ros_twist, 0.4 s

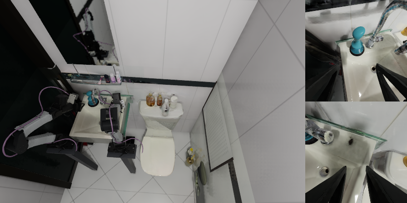R 356 -141 191, 58 25 -77, 38 -92 -1, 42. L 293 146 275, 73 -20 -65, -26 -97 0, 82. Camera -338 -482 1302, 56 4 -83, 7 -100 0

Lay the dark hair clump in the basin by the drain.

right_twist: {linear: {x: 0.050, y: 0.043, z: -0.070}, angular: {x: 0.03, y: -0.05, z: 0.08}}
right_gripper: {position: 0.039}
left_twist: {linear: {x: 0.061, y: -0.027, z: -0.035}, angular: {x: -0.01, y: -0.03, z: -0.02}}
left_gripper: {position: 0.081}
